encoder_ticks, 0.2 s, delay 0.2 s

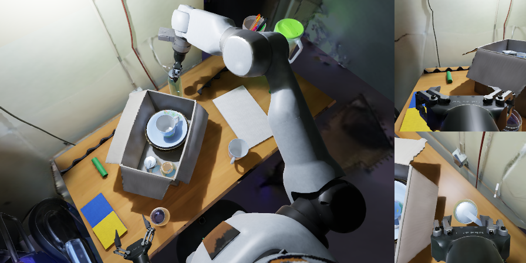R joints -139 -76 41 41 102 -29 -56, 689 -301 181, 14 15 -98, 71 -70 -1, 63. L joints 136 -79 -36 -135 -11 -7 3, 294 211 150, 95 -16 -27, -16 -99 2, 102. Camera 147 11 963, 30 -25 -92, -63 -77 0
468,1186,2520,2514,3208,1713,1412,63,3601,1153,1634,515,1928,1969,2081,102

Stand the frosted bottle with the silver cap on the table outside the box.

527,1194,2509,2545,3196,1704,1387,64,3601,1153,1634,515,1928,1969,2081,102
